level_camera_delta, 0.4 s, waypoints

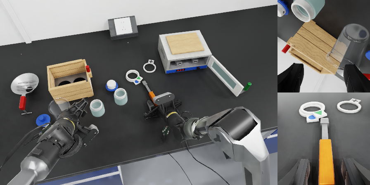R 70 764 482, -38 41 83, 90 -1 43, 37. L -227 629 350, -17 67 72, -70 43 -57, 46. Camera 778, 0 82 57, 100 0 0

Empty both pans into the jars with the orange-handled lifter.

R500500500500500500501 L445461463514465456499
